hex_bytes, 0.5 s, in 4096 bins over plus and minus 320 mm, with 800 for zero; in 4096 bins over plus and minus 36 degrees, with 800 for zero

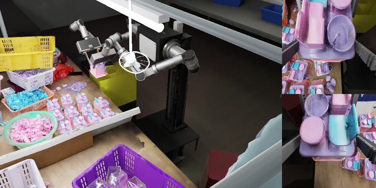R -329 914 1742, 36 75 -56, -84 -1 -55, 77. L -295 915 1689, -33 79 52, 83 -2 55, 77. Base. Camera 1278, 0 56 83, 100 0 0

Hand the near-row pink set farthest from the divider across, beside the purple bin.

8008037F97FB80B82B0007FF7FD7FF8077FE825990800800800
